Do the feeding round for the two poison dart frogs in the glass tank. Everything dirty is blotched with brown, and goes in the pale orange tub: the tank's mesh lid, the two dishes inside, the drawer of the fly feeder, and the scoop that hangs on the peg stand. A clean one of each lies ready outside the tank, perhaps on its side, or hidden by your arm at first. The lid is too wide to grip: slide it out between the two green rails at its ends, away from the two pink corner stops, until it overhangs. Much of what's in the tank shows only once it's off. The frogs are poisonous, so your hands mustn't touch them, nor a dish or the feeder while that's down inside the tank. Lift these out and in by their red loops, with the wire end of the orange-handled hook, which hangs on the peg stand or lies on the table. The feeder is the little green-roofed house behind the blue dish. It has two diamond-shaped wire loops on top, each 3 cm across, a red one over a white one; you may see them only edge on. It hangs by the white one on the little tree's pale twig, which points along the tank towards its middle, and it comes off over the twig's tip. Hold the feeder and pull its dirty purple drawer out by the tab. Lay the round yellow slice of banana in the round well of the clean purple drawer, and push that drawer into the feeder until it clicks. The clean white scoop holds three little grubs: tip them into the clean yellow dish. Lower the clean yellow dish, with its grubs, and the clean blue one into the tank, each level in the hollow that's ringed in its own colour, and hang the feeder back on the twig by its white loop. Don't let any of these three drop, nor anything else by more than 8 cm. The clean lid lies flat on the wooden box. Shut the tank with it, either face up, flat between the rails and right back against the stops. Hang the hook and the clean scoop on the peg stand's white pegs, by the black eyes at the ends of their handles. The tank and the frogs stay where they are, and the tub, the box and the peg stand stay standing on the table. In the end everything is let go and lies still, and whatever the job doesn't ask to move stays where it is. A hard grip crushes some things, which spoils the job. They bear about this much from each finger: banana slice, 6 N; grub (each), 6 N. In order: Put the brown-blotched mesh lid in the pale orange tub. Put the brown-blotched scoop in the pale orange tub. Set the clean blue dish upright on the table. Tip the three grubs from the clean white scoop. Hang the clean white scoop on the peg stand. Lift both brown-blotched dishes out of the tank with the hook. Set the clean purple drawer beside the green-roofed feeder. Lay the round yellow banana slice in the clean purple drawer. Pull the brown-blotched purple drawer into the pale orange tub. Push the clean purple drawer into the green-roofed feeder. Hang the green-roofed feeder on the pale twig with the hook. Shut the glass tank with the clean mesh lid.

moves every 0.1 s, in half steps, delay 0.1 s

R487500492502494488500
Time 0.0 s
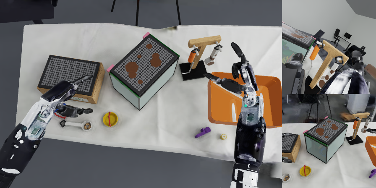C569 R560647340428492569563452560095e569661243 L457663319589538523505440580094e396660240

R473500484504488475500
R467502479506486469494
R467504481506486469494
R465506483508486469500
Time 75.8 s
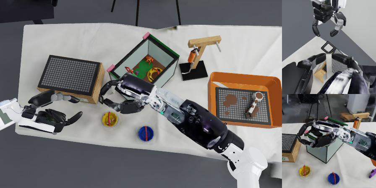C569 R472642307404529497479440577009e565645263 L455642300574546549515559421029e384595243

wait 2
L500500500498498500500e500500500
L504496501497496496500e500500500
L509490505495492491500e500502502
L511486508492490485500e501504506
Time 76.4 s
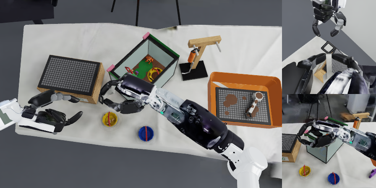C569 R472642307404529497479440577009e565645263 L455641300574545550518558421029e384595243

L514484512487486480500e501504508
L514482516484482476500e501504510
L515480520482480472500e502506512
L516478524479476469500e502508512
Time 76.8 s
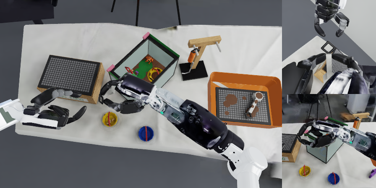C569 R472642307404529497479440577009e565645263 L458637303575538554535546419029e384595244

L512478529475472465500e502510514
L509480533472470464500e500512514
L503482538468466462500e500514514
L498486539464464461500e500516512
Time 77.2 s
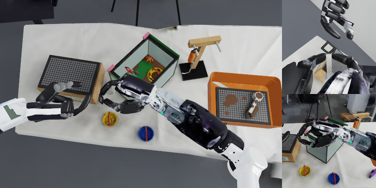C569 R472642307404529497479440577009e565645263 L460632309571529564561519423029e384598247

L492492542462462459500e500518512
L486500544458460460500e500522514
L480510543454460458500e498524512
L474520542450458459500e497526510
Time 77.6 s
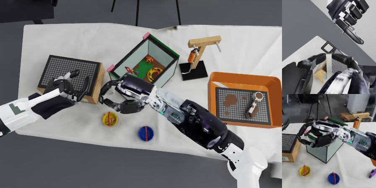C569 R472642307404529497479440577009e565645263 L458629318560529574580477444029e384601249

L469530539448456459500e497528508
L466540533444456460500e497530507
L464550528442458460500e497530505
L464558519440460460500e496532503
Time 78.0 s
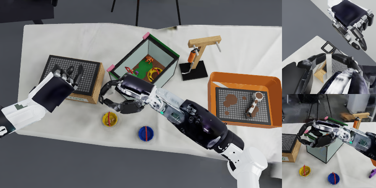C569 R472642307404529497479440577009e565645263 L452635326546543578578438488029e384607251

L465562509438460461500e496532499
L468566501436462461500e495532497
L471568492436464461500e495532493
L475568483436466461500e495532491
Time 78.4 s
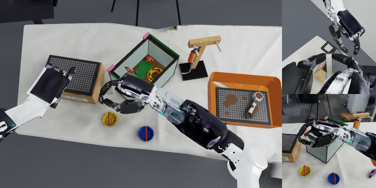C569 R472642307404529497479440577009e565645263 L445647327541563566553425539029e383613250

L480564475438470463500e494532489
L484558470440474462500e494530485
L487554466442474464500e494528485
L491546463444478466500e496526484
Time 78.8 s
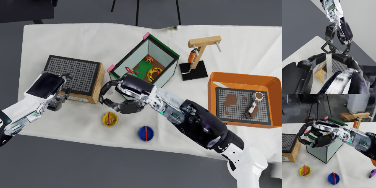C569 R472642307404529497479440577009e565645263 L441659322549576543521442578029e382619248

L495538462448480465500e495524482
L497530464453482466500e495522482
L499524466457486470500e496520484
L500516470464488473500e498518484
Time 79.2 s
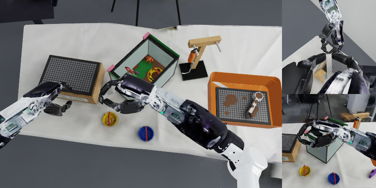C569 R472642307404529497479440577009e565645263 L441665314563574523498472596029e381623245

L500512474468488476500e498514486
L501508478473490480500e498512488
L500506484479494483500e499510490
L500504488486496488500e499508492
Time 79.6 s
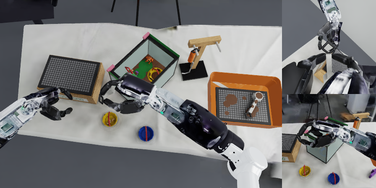C569 R472642307404529497479440577009e565645263 L441667310572568514489492599029e380626242

L501502494493496493500e499504496
Le500502498
hold
hold
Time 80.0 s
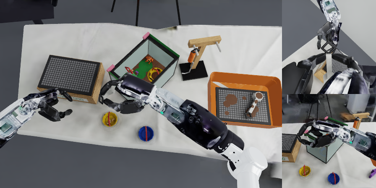C569 R472642307404529497479440577009e566645263 L441667308575565512486499599029e380627241

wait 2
R523494505499506504497
R546486509497510507497
R567486517497516507497
R571486518495520507497
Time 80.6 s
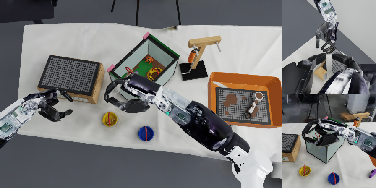C569 R477640308404526501485440579009e569645260 L441667308575565512486499599029e380627241

R573488518493520507497
R544494512497512505497
R546500511497516507497
R561498515496522511497
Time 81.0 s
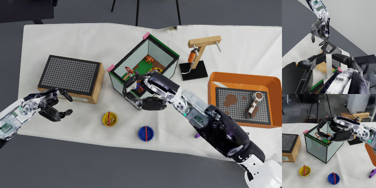C569 R489637311403522511497442582009e576645254 L441667308576565512486499599029e380627241

R567500518493522509497
R565504517493524509497
R569506518492528511497
R553510515493522509497
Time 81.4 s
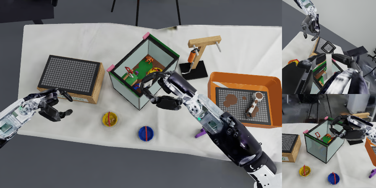C569 R500637314404516524512445583009e581646248 L441667308576564512486499599029e380627241

R553512515494524511497
R561512519492530513497
R544512514493520507497
R542512512493520509497
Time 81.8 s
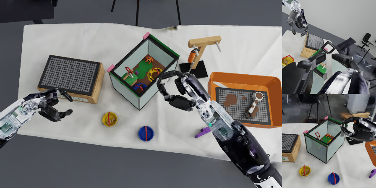C569 R512639318410510542533452581009e584649240 L441667308576564512486499599029e380627241

R557514518492530513497
R568522520490534516497
R564522521490534516497
R562522523490534516497
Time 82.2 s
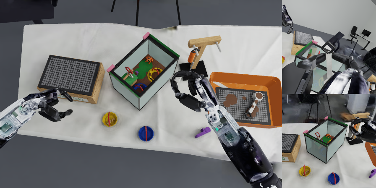C569 R524641322420504560554460575009e585652234 L441667308576564512486499599029e380627241

R560522522490534516497
R560522522490534516497
R560522522490534518497
R560520524490534518497
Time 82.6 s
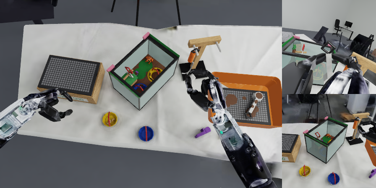C569 R536645327437501578574472561009e583655230 L441667308576564512486499599029e380627241

R560520524490532516497
R560518526490532516497
R560518526490534516497
R558516526490534518497
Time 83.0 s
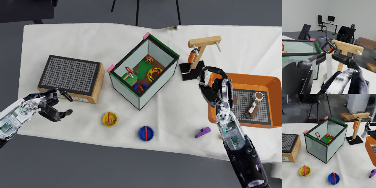C569 R549648332457500590589485542009e580659228 L441667308576564512486499599029e380627241

R554514524492530515497
R535508515495520509497
R525504517497514507497
R523504521497514508497
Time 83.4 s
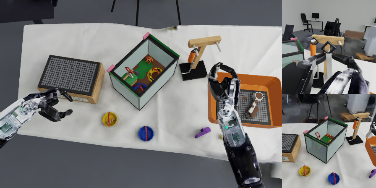C569 R559651336475503597597494525009e576662230 L441667308576564512486499599029e380627241

R521504521497514508497
R517502518497510507497
R510500511498506502497
R502500512
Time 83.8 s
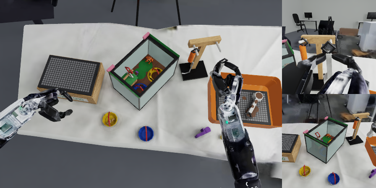C569 R563652339483504598598499517009e574663232 L441667308576564512486499599029e380627241

R498502514
R496500515
R496500513
R496500513
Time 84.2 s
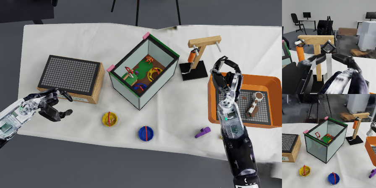C569 R563652342484504599599499516009e573662235 L441667308576564512486499599029e380627241

R496500513
R496500511
R497500505
hold
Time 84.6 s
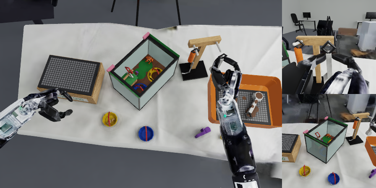C569 R563653344484504599599499516009e572662237 L441667308576564512486499599029e380627241

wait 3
R497498507502500502497
R496496513505500503497
R496498517
R498500516
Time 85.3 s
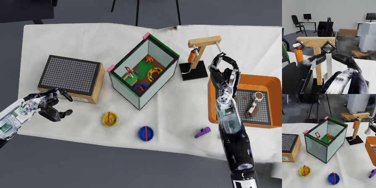C569 R562653345483502599599500517009e572662238 L441667308576564512486499599030e380627241

R498500516
R496500517
R496500517
R498500514
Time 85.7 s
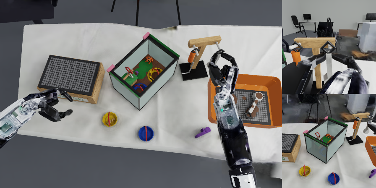C569 R561653348484502599599500516009e570661241 L441667308576564512486499599030e380627241

R498500512
R498500512
R498500512
R499502508
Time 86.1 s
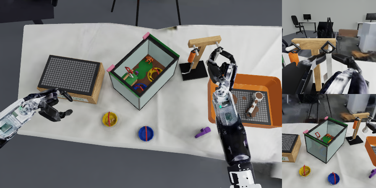C569 R561653351484502599599500516009e569660243 L441667308576564512486499599030e380627241

R500504502
hold
hold
hold
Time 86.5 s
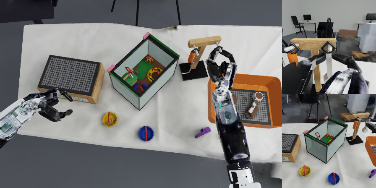C569 R561654352483502599599500517009e569660244 L441667308576564512486499599030e380627241

hold
R500502500500500502524
R500502500500500502524
R502500500500500500514
R502500500500500500505
hold
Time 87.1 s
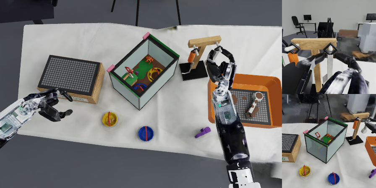C569 R561654352483501599599501517021e569660243 L441667308576564512486499599030e380627241

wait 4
R505500477500500500512
R508500454500500500512
R503506449493490497509
R493510453487480494505
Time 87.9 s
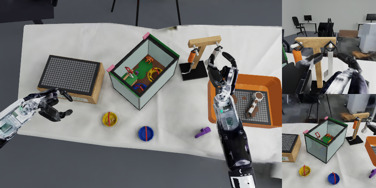C569 R561654346482502598598501518030e571661239 L441667308576564512486499599030e380627241

R481506466484474490500
R473502480482472488500
R469496492484470488500
R464492501484470490500
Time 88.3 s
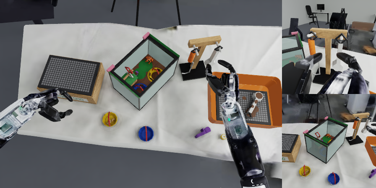C569 R557655340464515592593499537031e578659234 L441667308576564512486499599030e380627241

R467490507487474492500
R471490510489478492500
R477492509491482493500
R485492508495488497500
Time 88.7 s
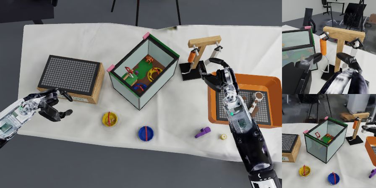C569 R551655341449526582585499553031e581653238 L441667308576564512486499599030e380627241

R489496508495490497500
R487496506495490497500
R487494508497492496500
R487496508497492496500
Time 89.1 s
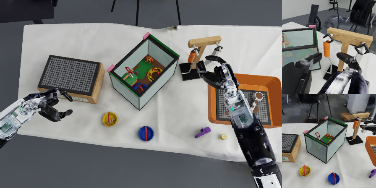C569 R548654342444530577581499559031e582650241 L441667308576564512486499599030e380627241

R489496506495492497500
R489496506495492497500
R493496505497494496500
R496496503
